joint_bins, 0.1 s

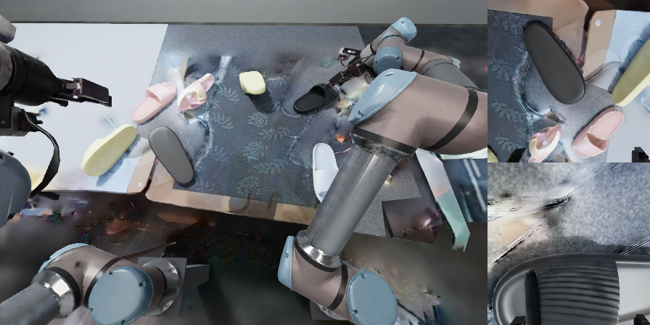R joints 65 -42 63 -108 -66 -57, 802 -390 84, 15 38 -91, -54 80 25, 88. L joints 73 -125 111 -102 -81 -14, 379 344 433, 47 1 -88, 1 100 2, 88. Camera 78 3 764, 44 1 -90, 2 -100 0

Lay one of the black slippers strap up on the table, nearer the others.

129 129 129 126 128 129 255 128 128 128 128 128 128 255
